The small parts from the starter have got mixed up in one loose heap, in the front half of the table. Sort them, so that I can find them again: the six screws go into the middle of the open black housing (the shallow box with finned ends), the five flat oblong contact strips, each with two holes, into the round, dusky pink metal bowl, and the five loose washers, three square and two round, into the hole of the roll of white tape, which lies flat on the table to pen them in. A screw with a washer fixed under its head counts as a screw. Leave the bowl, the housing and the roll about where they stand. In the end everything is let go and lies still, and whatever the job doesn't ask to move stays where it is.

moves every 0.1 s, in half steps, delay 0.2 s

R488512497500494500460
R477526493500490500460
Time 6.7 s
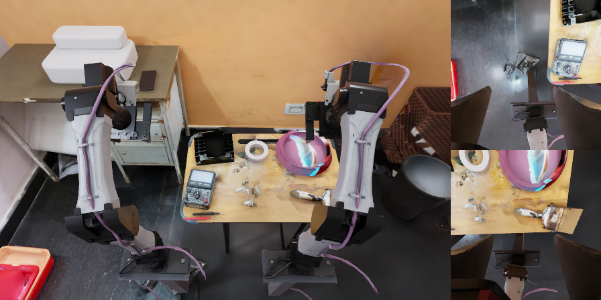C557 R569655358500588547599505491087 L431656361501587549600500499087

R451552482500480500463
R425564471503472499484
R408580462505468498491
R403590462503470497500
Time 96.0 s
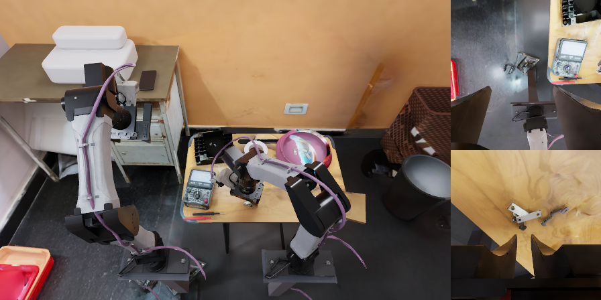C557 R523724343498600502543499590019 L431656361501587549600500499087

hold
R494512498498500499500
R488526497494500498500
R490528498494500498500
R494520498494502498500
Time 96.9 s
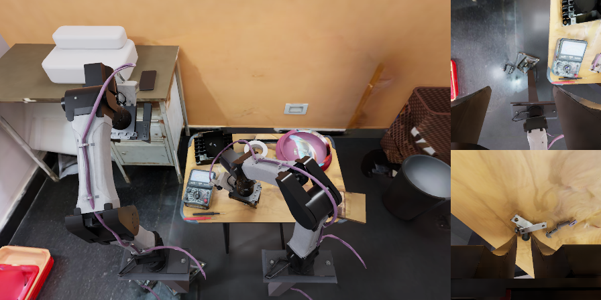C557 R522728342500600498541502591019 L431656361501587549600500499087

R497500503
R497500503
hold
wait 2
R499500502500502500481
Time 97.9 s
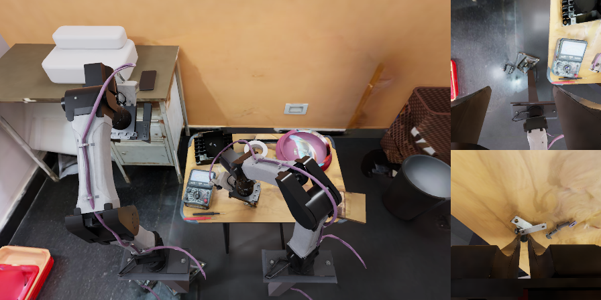C557 R522728342500600498542502591010 L431656361501587549600500499087

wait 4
R496484505507500505491
R494470508512500507491
R489448515522500514491
R487428521529500519491
R470426546527504518491
R457434567520510515491
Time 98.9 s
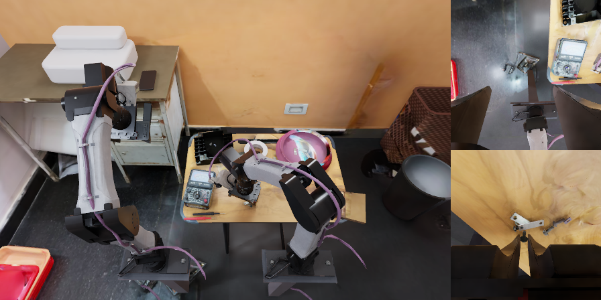C557 R521725344496600503543499590010 L431656361501587549600500499087

R437448600515518515491
R427464615513524516491
R423474622512530518491
R422472626513534521491
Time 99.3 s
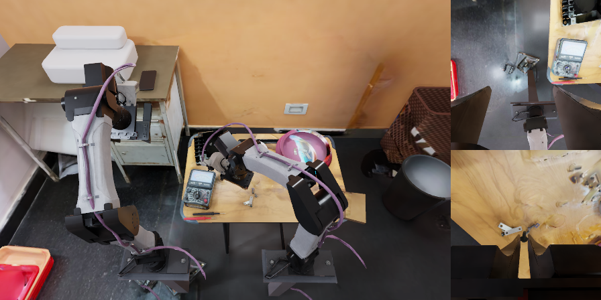C557 R511714357486598516547493588010 L431656361501587549600500499087

R419472629515534521491
R418476630515536521491
R420486629516536524491
R424490631516536524491
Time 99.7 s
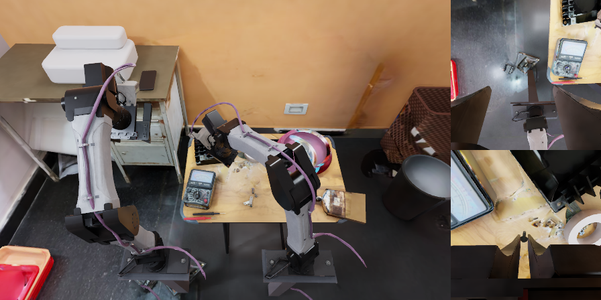C557 R496711378479594526560492580010 L431656361501587549600500499087

R439508615518532525491
R448526600521528524491
R480550554509522510491
R502566522496516498491
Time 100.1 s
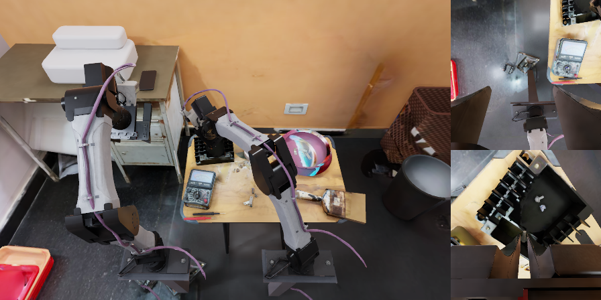C557 R481712399469587540572494569010 L431656361501587549600500499087

R515558506492512492491
R515544506494508493491
R514520508500508496491
R512504512503506497491
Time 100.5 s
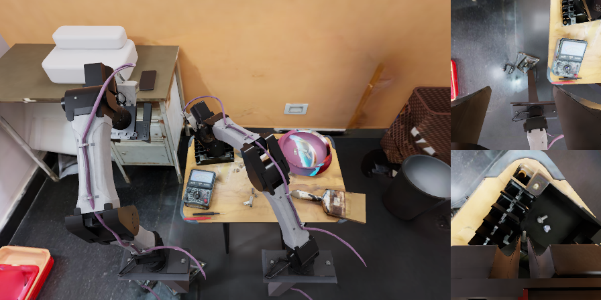C557 R479723402470587539576497565010 L431656361501587549600500499087

R512496512503506497491
R515498511503506497491
R515498511503506497491
R516498509503504497491
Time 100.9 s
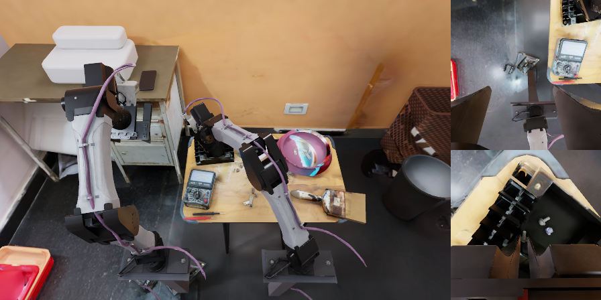C557 R479725402470587539577497564010 L431656361501587549600500499087

R514498508502504496491
R513498505
R508498501
hold
hold
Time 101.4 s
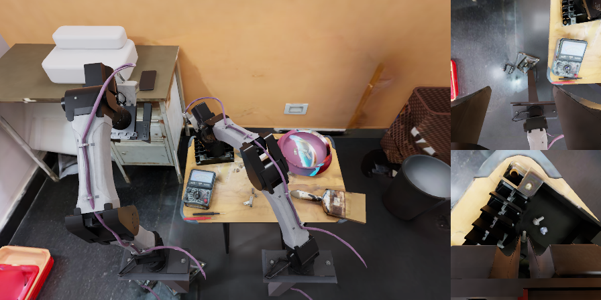C557 R480725403472587541578496563010 L431656361501587549600500499087

hold
hold
hold
hold
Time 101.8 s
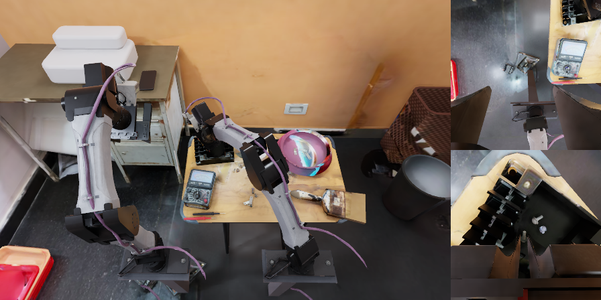C557 R481725403473587540578495563010 L431656361501587549600500499087

R498496499502500501514
R497494501502500501509
R497472501506500502507
R497450503508500506500
R497418503513500510500
R497386501519500512500
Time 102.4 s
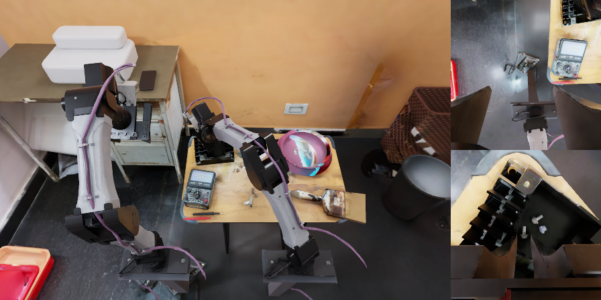C557 R481725403473587540578495563019 L431656361501587549600500499087

R525396465511504509500
R558428427500508504500
R586462397486516498500
R597478386476524495500
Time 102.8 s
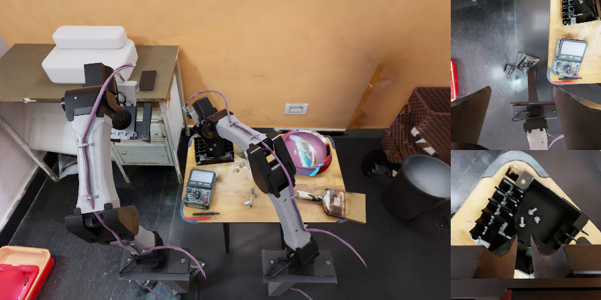C557 R483713400470584545578495562019 L431656361501587549600500499087

R601488382473528493500
R598494383474530494500
R597506382474530494500
R597516382474532494500
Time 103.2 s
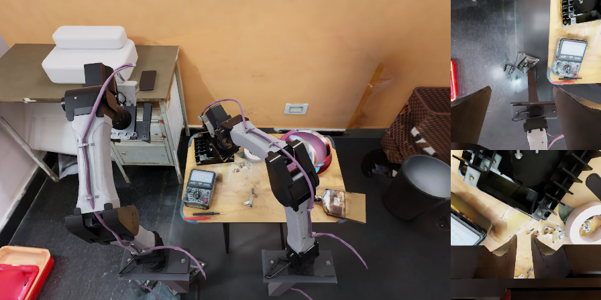C557 R500711380480592534584499554019 L431656361501587549600500499087

R589522390473532493500
R582522397472530495500
R563528422472530495500
R548534437470530494500
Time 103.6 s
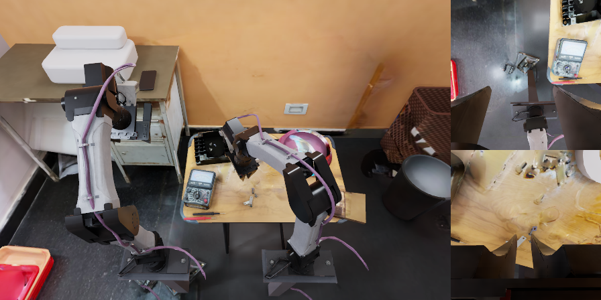C557 R516714360491598520592501539019 L431656361501587549600500499087

R525538465479522498500
R510542480485514500500
R502534486488508502500
R496522488490504502500
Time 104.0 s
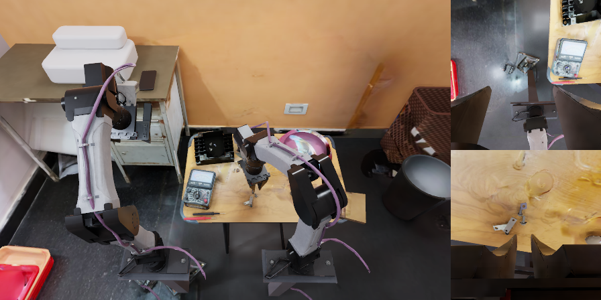C557 R525718352498600509597500526019 L431656361501587549600500499087

R496514490494502504500
R496512490494502504500
R496512490495502502500
R495512491
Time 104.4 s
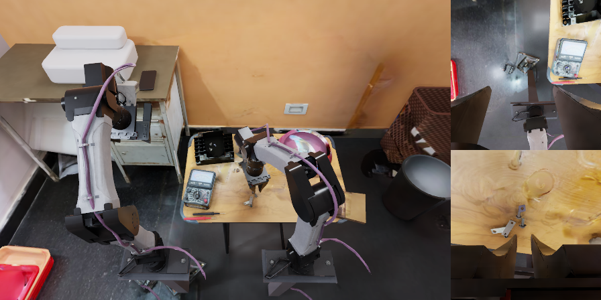C557 R525720351498600506597500524019 L431656361501587549600500499087

R497510492
R496506494
R497504497
hold
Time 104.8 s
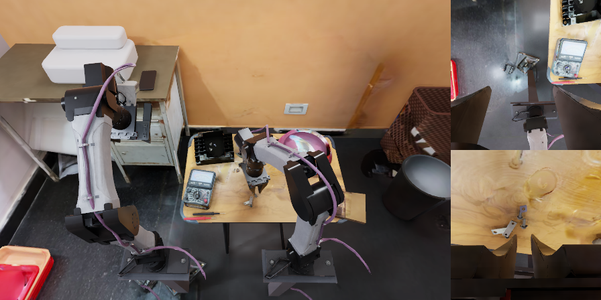C557 R525722351498600505597501523019 L431656361501587549600500499087

hold
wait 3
R506518502496498498500
R508538506491498496500
R510538502491498496500
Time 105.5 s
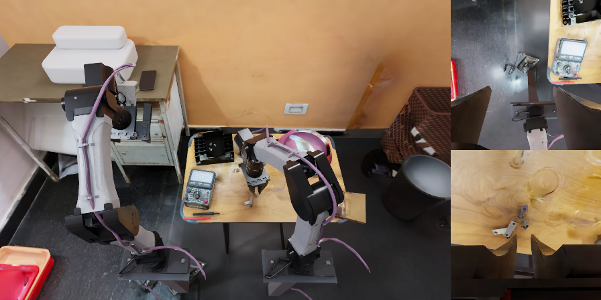C557 R525722350497600504597502523019 L431656361501587549600500499087

R508526501493498497500
R506506502
R502500505
R502500505
